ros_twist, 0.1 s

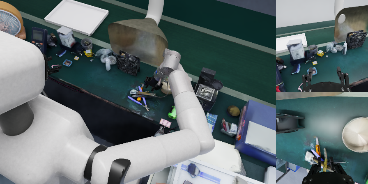R 474 -143 70, 5 33 -94, 11 -94 -32, 24. L 362 329 139, 93 -26 -27, -28 -96 -3, 70. Camera -62 -342 966, 46 23 -86, 43 -90 -1

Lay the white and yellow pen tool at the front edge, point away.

right_twist: {linear: {x: -0.011, y: 0.022, z: -0.019}, angular: {x: 0.07, y: 0.04, z: -0.04}}
right_gripper: {position: 0.024}
left_twist: {linear: {x: 0.000, y: 0.000, z: 0.000}, angular: {x: 0.00, y: 0.00, z: 0.00}}
left_gripper: {position: 0.070}
